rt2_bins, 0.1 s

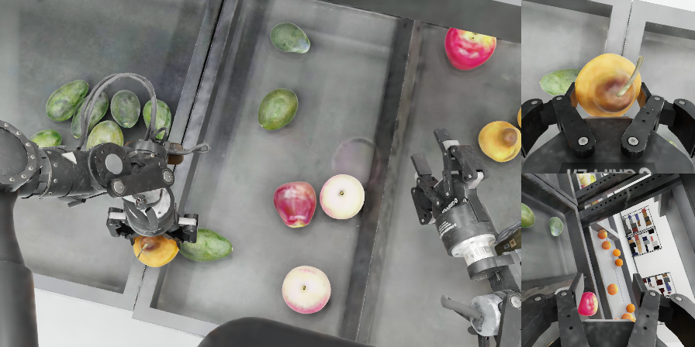R 495 -118 297, 82 53 -21, 38 -23 90, 61. L 262 253 125, -17 1 -98, -24 97 5, 72. Camera 93 17 1297, 27 9 -96, 30 -95 0

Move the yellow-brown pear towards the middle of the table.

0 121 131 124 116 126 135 80 127 121 128 128 129 144 75
